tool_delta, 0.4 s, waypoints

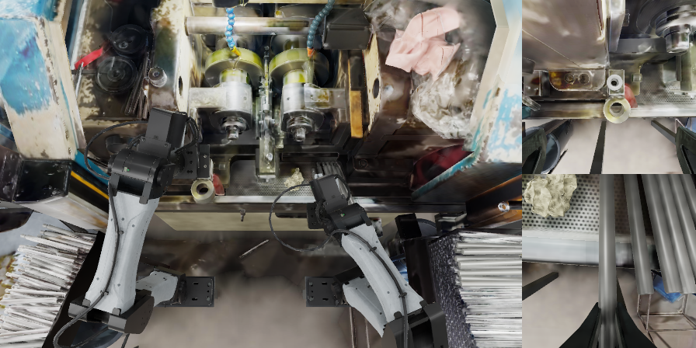R 166 977 222, -2 95 31, 100 -1 7, 12. L -177 755 291, 0 90 44, 100 0 0, 98. Camera 1064, 0 95 32, 100 0 0

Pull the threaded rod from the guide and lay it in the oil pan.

R503501516500500500488 L500500500
